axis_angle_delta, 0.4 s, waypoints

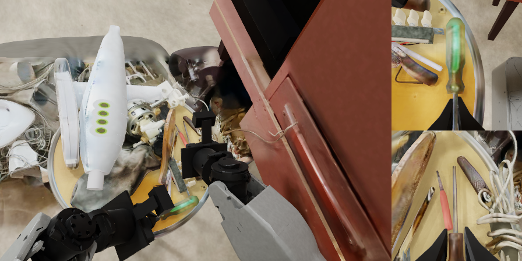R 522 -173 16, 67 -7 -74, -14 -99 -3, 18. L 397 -35 19, 6 -67 -74, -100 -9 1, 5. Camera 286 34 600, 41 -34 -85, -37 -91 19

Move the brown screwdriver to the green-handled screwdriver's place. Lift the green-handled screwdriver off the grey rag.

right position: -1.8 0.8 3.4; rotation: -0.17 -0.95 0.25 4.7; gripper: 0.0
left position: -0.2 2.9 3.2; rotation: 0.05 -0.56 -0.83 9.0; gripper: 0.0
